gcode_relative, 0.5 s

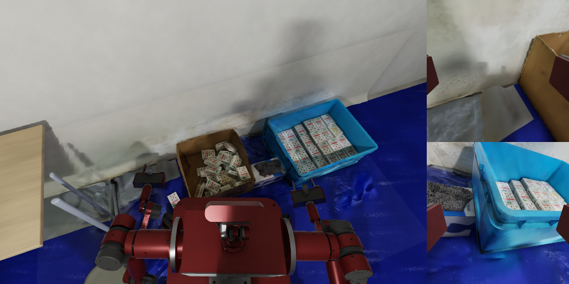R 384 -427 267, 93 -2 -37, 10 -95 29, 91. L 472 423 271, 93 1 -38, 1 -100 -2, 92. Camera -116 37 1555, 51 3 -86, 2 -100 -2

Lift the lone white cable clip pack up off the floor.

T1 G91 G1 X0.0 Y0.0 Z0.0 A0.0 B0.0 C0.0 S90.7
T2 G91 G1 X5.6 Y-10.5 Z-46.1 A-7.1 B8.7 C1.3 S91.7
